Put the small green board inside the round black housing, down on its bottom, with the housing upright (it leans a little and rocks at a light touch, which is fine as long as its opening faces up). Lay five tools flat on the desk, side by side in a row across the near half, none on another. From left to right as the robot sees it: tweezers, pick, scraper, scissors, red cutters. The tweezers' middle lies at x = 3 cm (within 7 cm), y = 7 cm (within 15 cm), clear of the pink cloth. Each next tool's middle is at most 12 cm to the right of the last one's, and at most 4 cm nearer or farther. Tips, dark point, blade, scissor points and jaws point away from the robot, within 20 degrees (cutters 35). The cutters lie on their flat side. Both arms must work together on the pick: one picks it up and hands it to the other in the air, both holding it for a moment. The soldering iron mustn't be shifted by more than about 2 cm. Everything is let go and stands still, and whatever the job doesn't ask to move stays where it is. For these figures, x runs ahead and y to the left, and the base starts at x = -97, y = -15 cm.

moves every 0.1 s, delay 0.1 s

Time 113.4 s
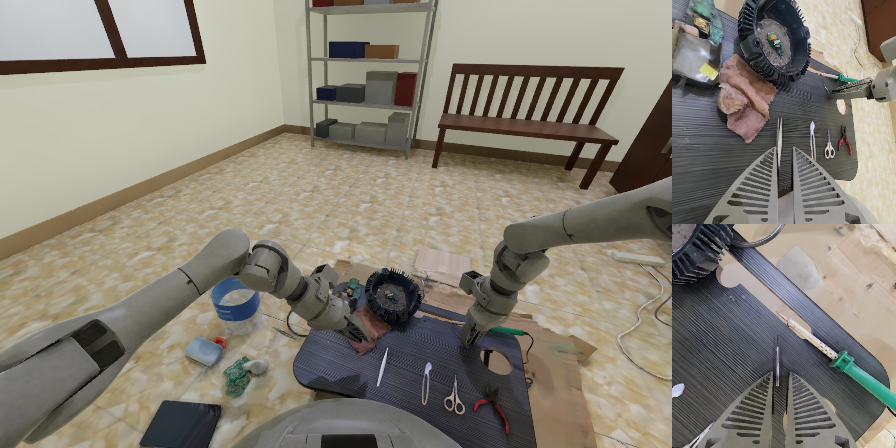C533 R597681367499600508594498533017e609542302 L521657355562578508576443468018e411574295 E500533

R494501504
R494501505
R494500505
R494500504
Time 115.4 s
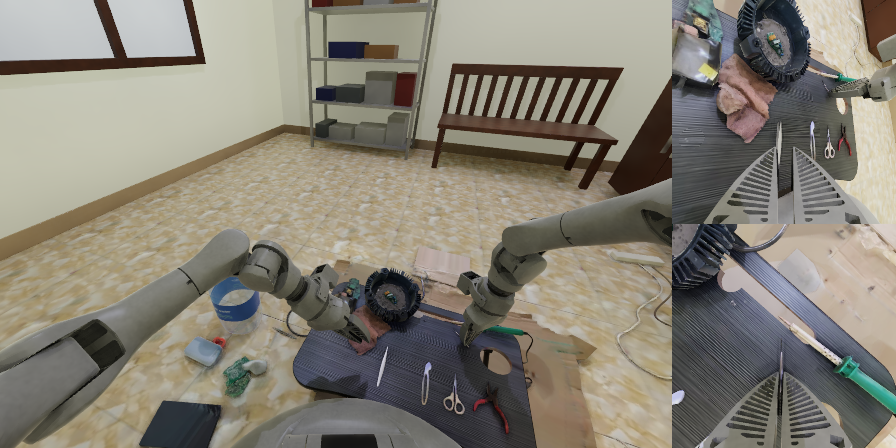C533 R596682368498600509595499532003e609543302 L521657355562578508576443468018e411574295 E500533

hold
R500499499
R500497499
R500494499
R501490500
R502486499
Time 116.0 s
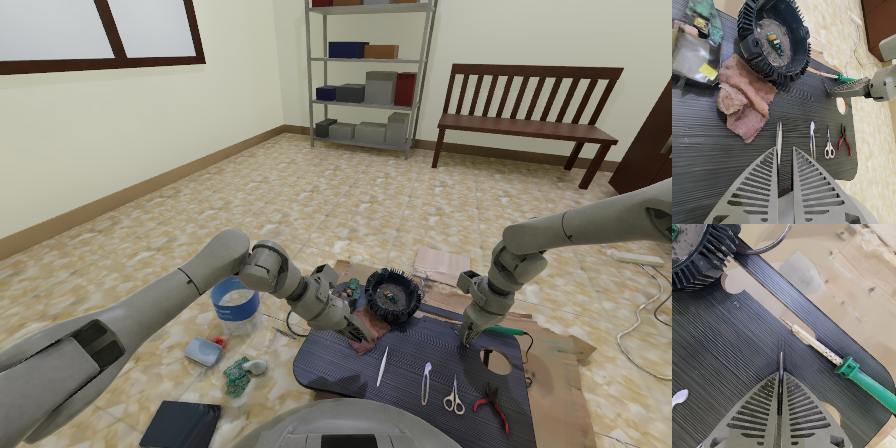C533 R595681369497599510595499533003e609542302 L521657355562578508576443468018e411574295 E500533

R502484499
R503490498
R503497498
R504500497
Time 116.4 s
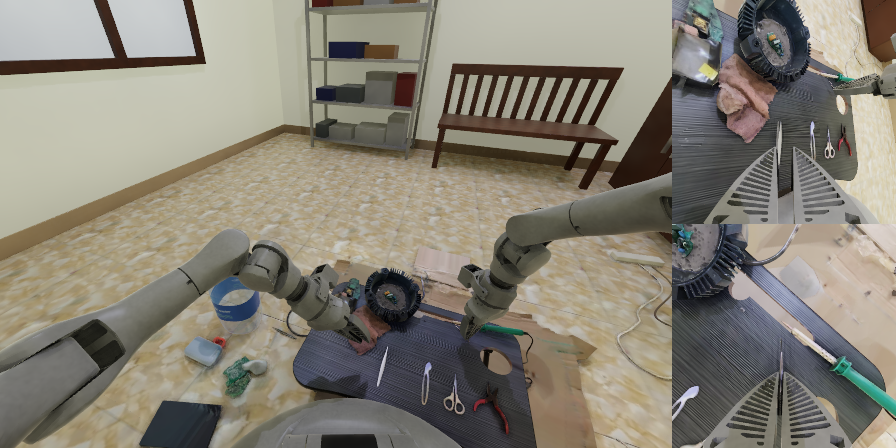C533 R595676369497599510595499533003e611539302 L521657355562578508576443468018e411574295 E500533

R503500497
R503501497
R503501497
R502501498
R502500499
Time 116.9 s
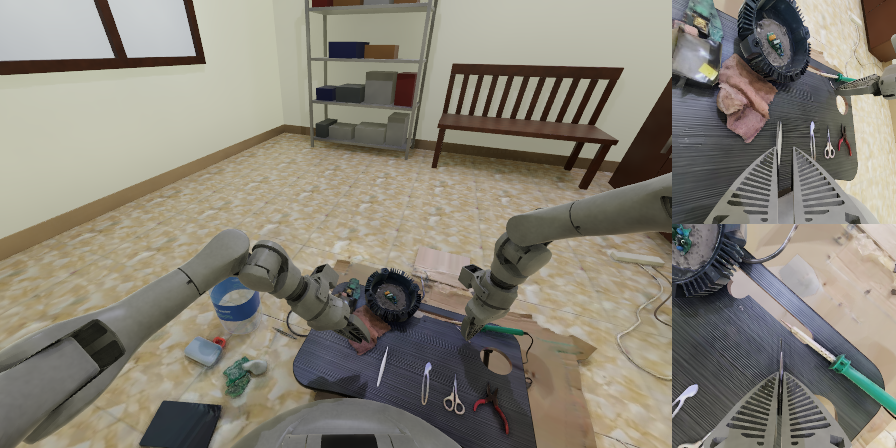C533 R595676368497599510595499533003e611539302 L521657355562578508576443468018e411574295 E500533

hold
hold
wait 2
R497493497499502501498 L506502498
R494486495499503503498 L512503496
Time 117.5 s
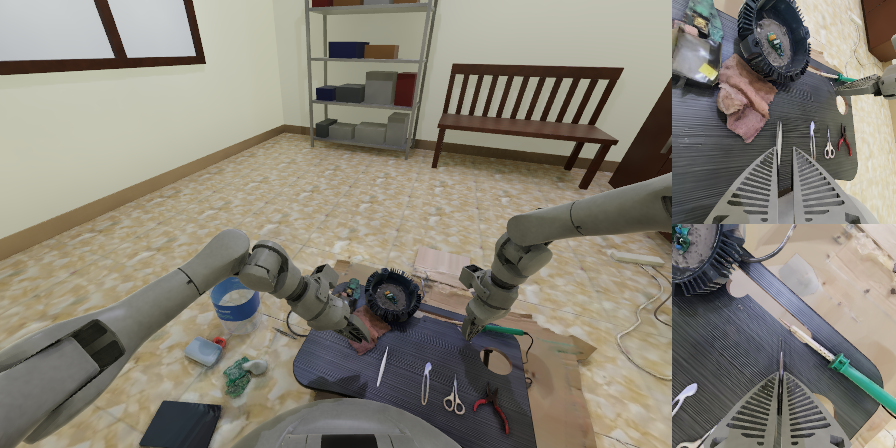C533 R595676368498600509595499532003e611539301 L521657355562578508576443468018e411574295 E500533

R489488492499506505498 L516503494499501499500
R485493490498508507498 L516503493e505499505
R482497488498509508498 L515504494e504498504
R480497489499509508498 L515501497500500499500
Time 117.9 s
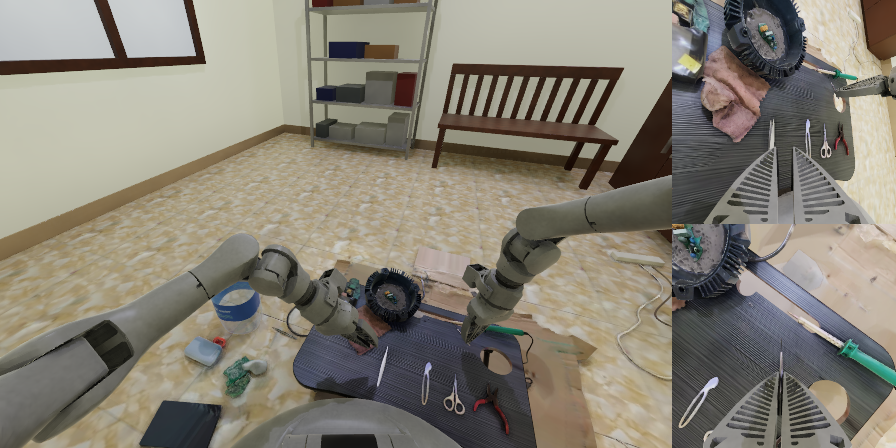C533 R591672363491599507597507523003e614537299 L527659352563578506575442468018e414575296 E500533

R481497489499509508498 L515501496
R481497491500509509498 L516503495500500499500
R482497491500509509498 L516504494
R482497491500509509498 L515505493500500499500
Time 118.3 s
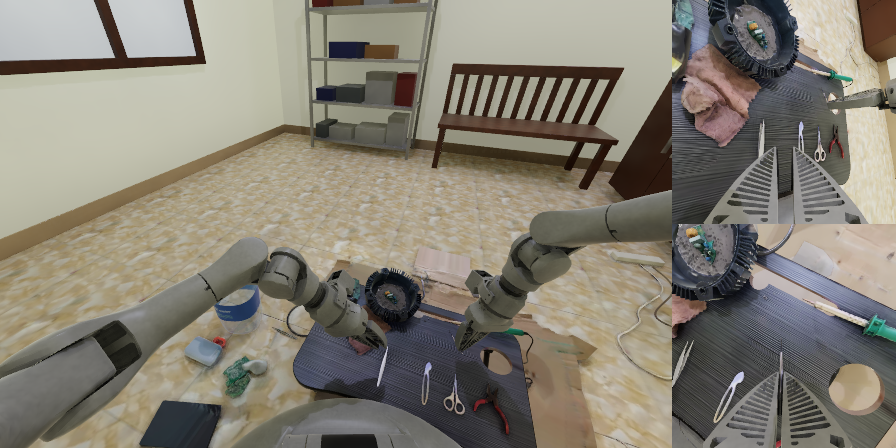C533 R584672357481598506598519511003e618538293 L532658351564577507574441468018e416576297 E500533

R481496492501509508498e513508480 L515505493
R481496491501509508498e514509478 L516505493499501499500
R482499486500510509498 L516505493e508502503
R483500487500510509498 L515504495
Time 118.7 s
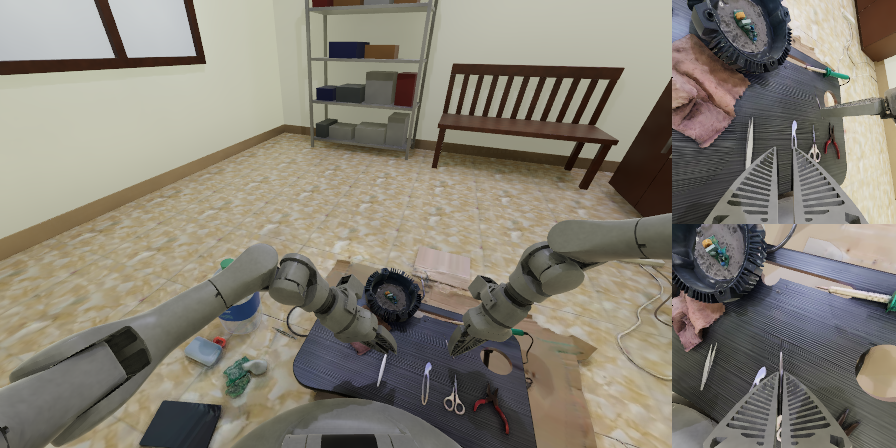C533 R577670352470595509595530499003e623540286 L538660349565576506573440469018e419578297 E500533

R483498490501510508498 L515502497500500499500
R483499488501509508498 L515503496
R483499487502509508498 L515504495500500499500
R484499486502510508498 L516505493
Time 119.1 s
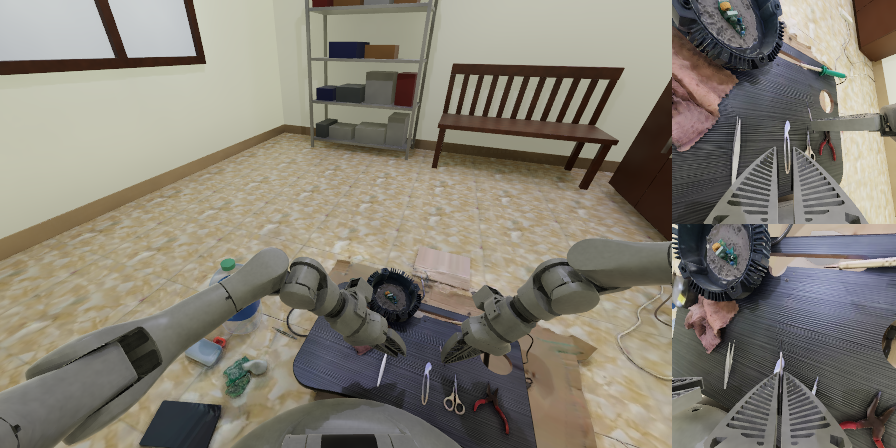C533 R569669348461591514590541487003e628542277 L544661348566575505572439469018e422579298 E500533

R484499486501510508498 L515505493499500499500
R484500487501510508498 L515505493
R491501492501506505498 L509504496
R492500493501505505498 L509504496
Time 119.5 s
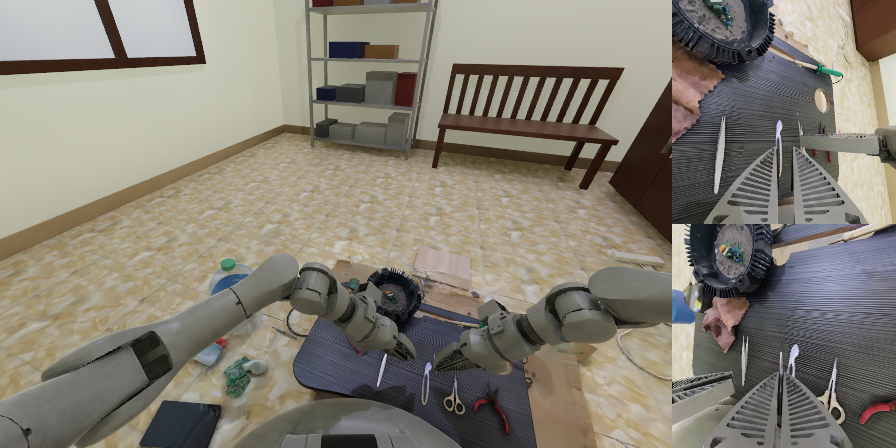C533 R563669342454586521584550478003e631544266 L550662345567574505571437469018e425580298 E500533

R490499493502506505498 L508505497500500500500
R490501491502506505498 L509504496
R495501495501504503498e501495495 L505503497
R497501497501503502498e501493499 L505503497
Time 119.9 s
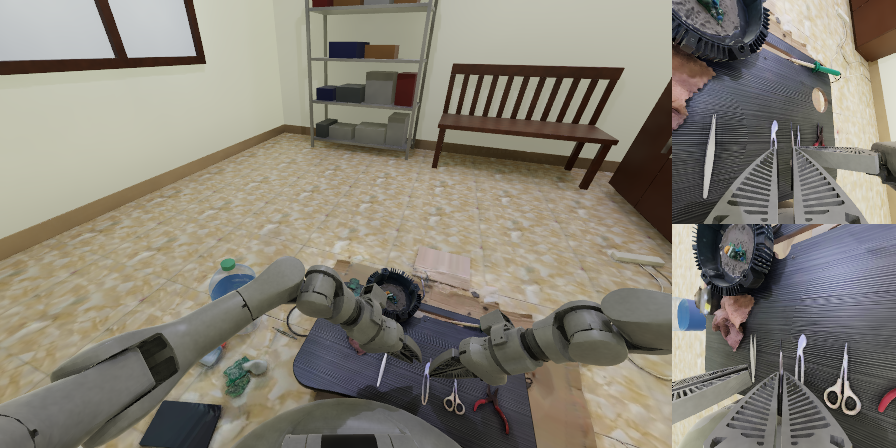C533 R559669338450583525578556472003e632545260 L552662345567574505571437469018e426581298 E500533

R495493508504502502498 L504504497
R494494505503503502498 L505503497500500499500
R496499499501503502498 L504503498
R497500499501503502498 L504503497
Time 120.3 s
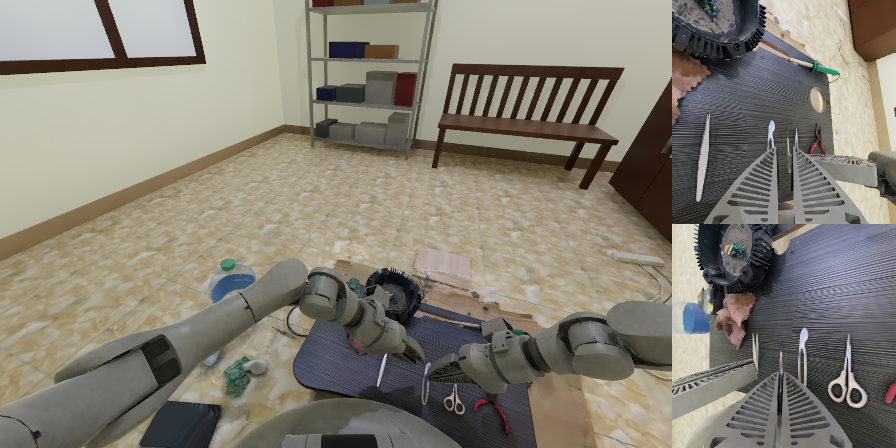C533 R557668337448581529575559471003e632544258 L554663344568573505571436469018e427582298 E500533

R496500498501502502498e501496499 L504503497
R496501496501502502498e501495499 L504503497
R497495506 L503503498
R499496507 L501503498
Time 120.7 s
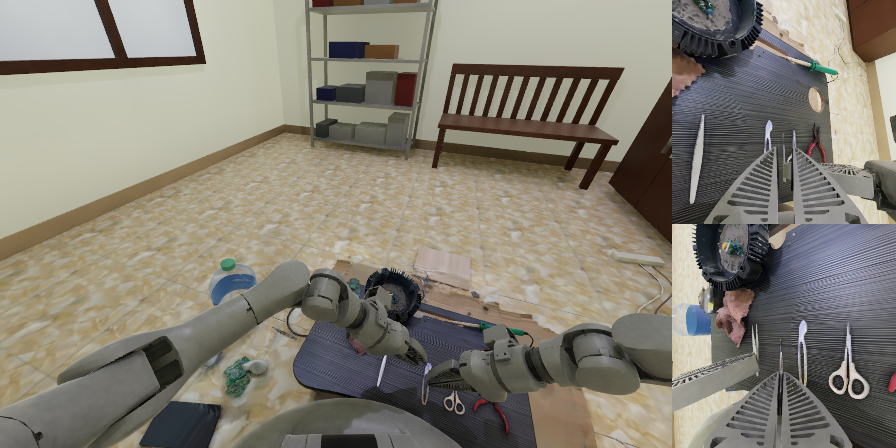C533 R556669335447579530573561469003e633543257 L556663344568573505570436469018e428582298 E500533

R500499503 L500503499
R500500502 L500502499
R500500502 L500502499
R500500502 L500502499
L500502499
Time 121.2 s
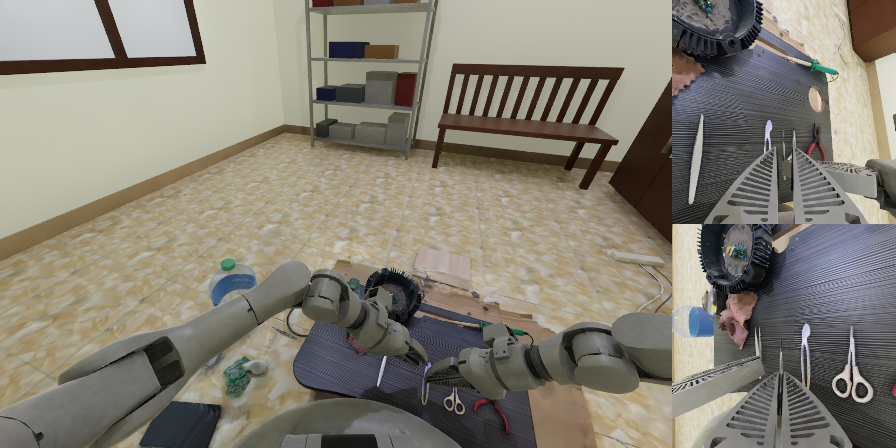C533 R556668336447579531573561469003e633543257 L556663343568573505570436469018e428582298 E500533

hold
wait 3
L504505500
L507508500
L508506500
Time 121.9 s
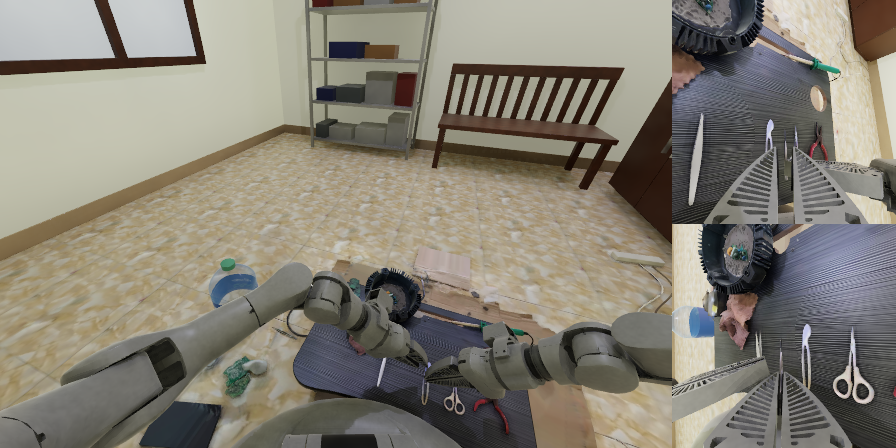C533 R556668337447579531573561469003e633543257 L556665343568573505571437469018e429583298 E500533

L507504500
L507504500
L506504500
L504502500
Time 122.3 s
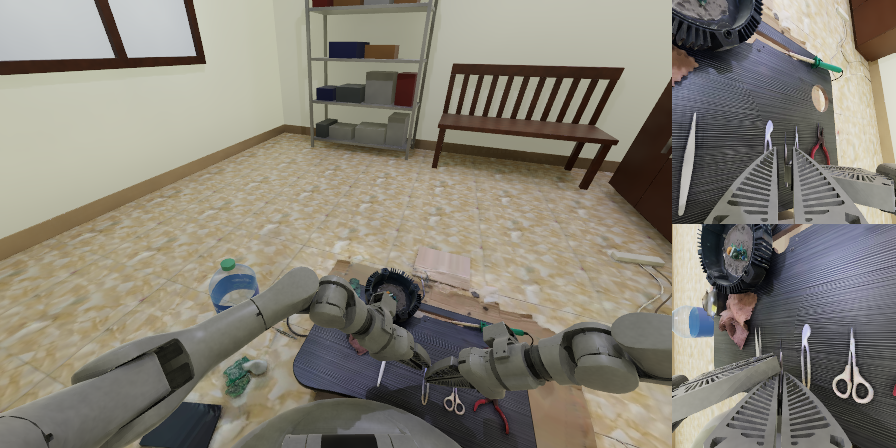C533 R556668336447579531573561469002e633543257 L559667343568573505571437469018e431583298 E500533

L504502500
L505502500
L504501499
L503501499
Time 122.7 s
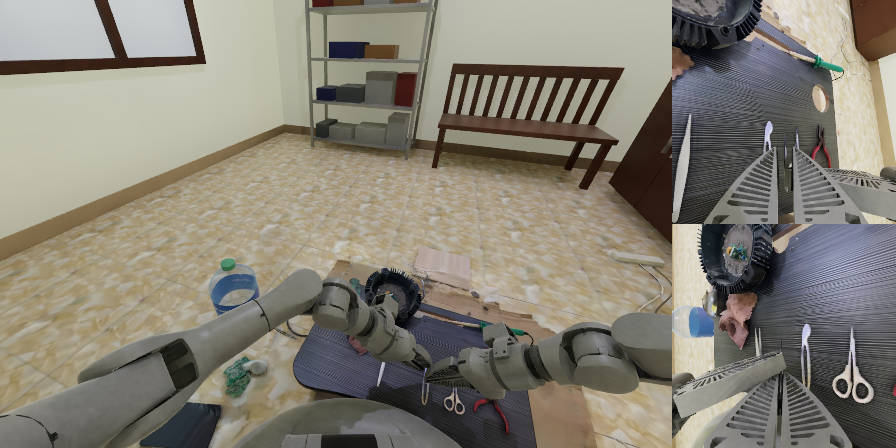C533 R556668336447579531573561469002e633543257 L560669343568573505571437469018e433583299 E500533

L503501499
L502501499
L502500499
hold
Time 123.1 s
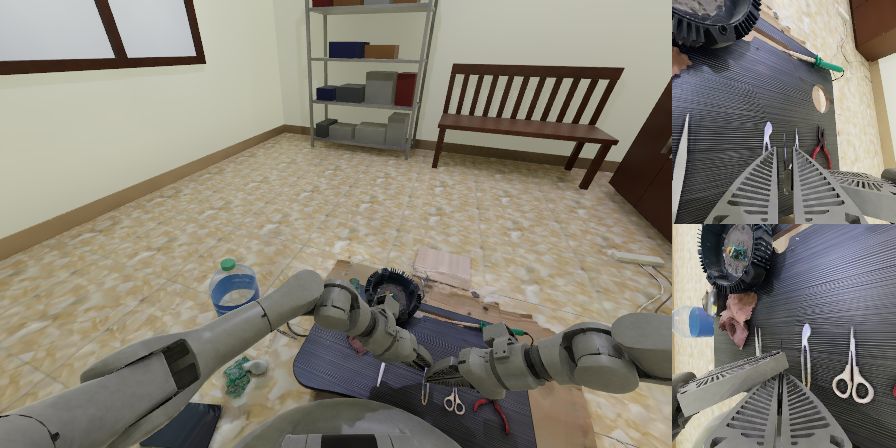C533 R556668336447579531573561469002e633543257 L561669343568573505571437469018e433583299 E500533

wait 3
L501500499499500500482
L501500500499500500482
hold
hold
